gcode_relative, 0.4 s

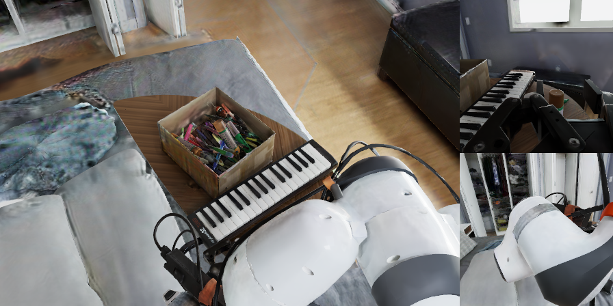R 316 166 139, 26 -97 -1, -97 -26 0, 50. Camera -15 459 973, 52 -35 -78, -55 -84 1

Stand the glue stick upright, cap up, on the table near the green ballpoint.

G91 G1 X0.2 Y-0.1 Z0.0 A0.0 B0.0 C0.0 S50.1
